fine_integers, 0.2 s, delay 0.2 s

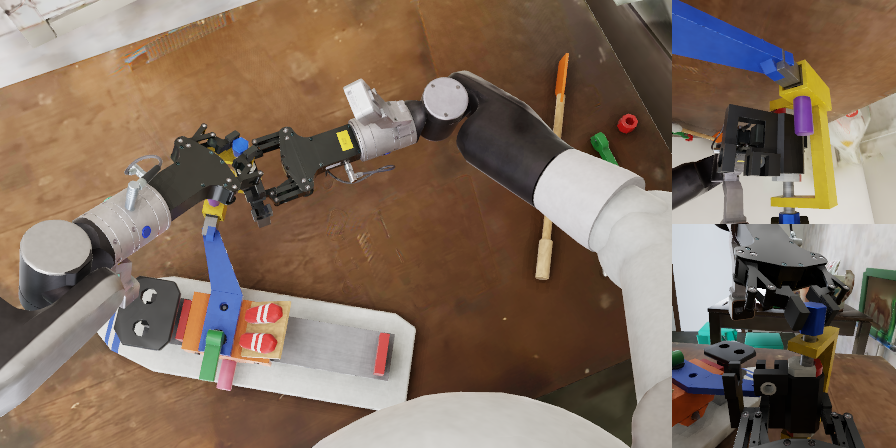R 476 -41 138, 8 100 3, 99 -9 6, 46. L 480 -30 228, 36 -79 -50, 92 39 3, 19. Camera 154 5 979, 25 -12 -96, -44 -90 0
47632,-4060,13843,-12201,-11894,-13320,4582,48043,-2957,22836,12081,18006,-6594,1943

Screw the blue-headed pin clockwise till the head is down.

47652,-4035,13856,-12199,-11882,-13326,53,48337,-2852,22787,14748,16517,-8104,1373
